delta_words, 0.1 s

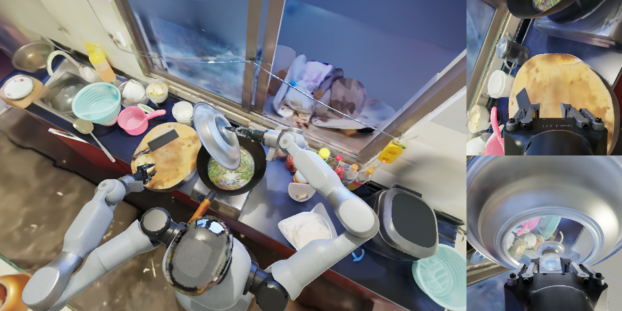R -17 922 557, -85 32 42, -47 -83 -30, 35. L -393 1123 452, 29 71 64, 8 65 -75, 36. Camera 1365, 0 91 42, 100 0 0

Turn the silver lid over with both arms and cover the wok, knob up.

R right 7 down 14 near 13 tipaway 5 ccw 3 tipright 14 close 35 L left 40 down 21 away 3 tipnear 11 ccw 2 tipleft 13 close 2
